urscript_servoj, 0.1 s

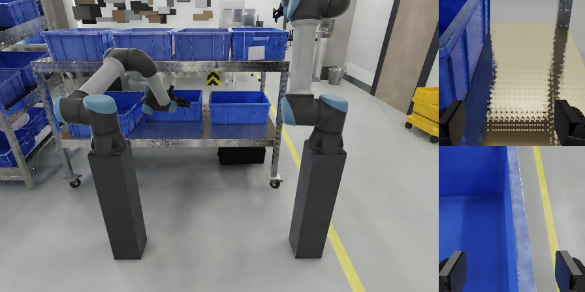R joints -184 -76 77 -146 -90 0, 764 -405 721, 81 -5 -59, -7 -100 0, 60. L joints -195 -21 76 -183 -153 49, 722 201 191, 5 -93 -36, -100 -5 0, 60. Camera -1045 -3 758, 89 -1 -45, -1 -100 0
servoj([-3.2188, -1.3178, 1.3472, -2.5407, -1.5637, -0.0040]) # right
rq_move(76) # right
servoj([-3.4020, -0.3694, 1.3304, -3.1949, -2.6671, 0.8550]) # left
rq_move(76) # left

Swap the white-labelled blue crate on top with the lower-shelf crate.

servoj([-3.2217, -1.2879, 1.3299, -2.5775, -1.5454, -0.0139]) # right
rq_move(75) # right
servoj([-3.4031, -0.3337, 1.2323, -3.1154, -2.6733, 0.8651]) # left
rq_move(75) # left
